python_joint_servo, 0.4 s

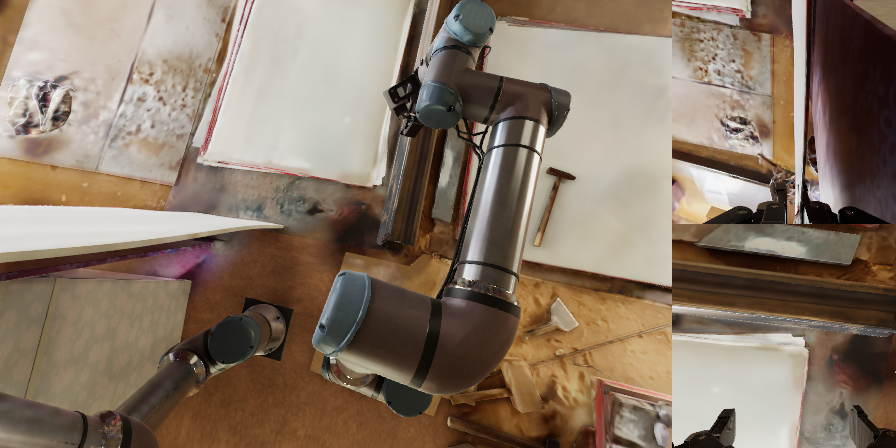R joints 85 -69 75 -93 -76 -102, 642 -80 388, -3 25 -97, -99 -11 0, 88. L joints 130 -104 49 -69 -68 -52, 114 616 885, 16 63 -76, -96 -7 -26, 10. Camera 213 -87 1136, 16 15 -98, 23 -97 -11
right.servo_j([1.477, -1.205, 1.317, -1.624, -1.325, -1.774])
right.gripper.move(0.088)
left.servo_j([2.261, -1.819, 0.848, -1.196, -1.188, -0.911])
left.gripper.move(0.010)

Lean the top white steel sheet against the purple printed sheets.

left.servo_j([2.279, -1.832, 0.838, -1.173, -1.185, -0.906])
left.gripper.move(0.000)
